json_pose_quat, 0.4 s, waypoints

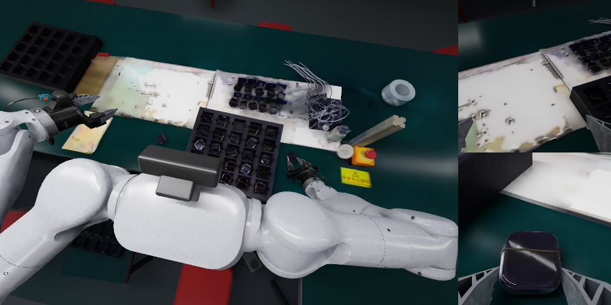R 291 -338 15, 74 36 -57, 43 -90 0, 41. L 258 390 333, 76 -34 -55, -40 -92 1, 83. Camera 27 -74 864, 27 5 -96, 20 -98 0
{"right": {"position": [0.291, -0.338, 0.015], "rotation": [0.105, -0.863, -0.196, -0.453], "gripper": 0.041}, "left": {"position": [0.258, 0.390, 0.333], "rotation": [0.101, 0.864, -0.175, 0.461], "gripper": 0.083}}

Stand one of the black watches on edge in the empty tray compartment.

{"right": {"position": [0.291, -0.340, 0.024], "rotation": [0.102, -0.866, -0.198, -0.448], "gripper": 0.000}}
